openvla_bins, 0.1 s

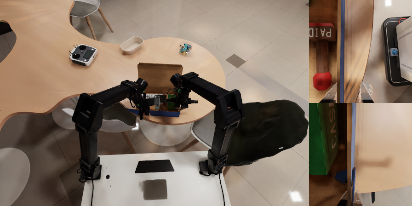R 146 35 932, -1 59 81, 100 6 -3, 5. L -32 57 934, 41 55 72, -8 81 -58, 22. Camera 875, 1 -53 -85

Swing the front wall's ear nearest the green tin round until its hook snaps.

128 128 128 128 128 128 0 128 122 118 128 128 128 64
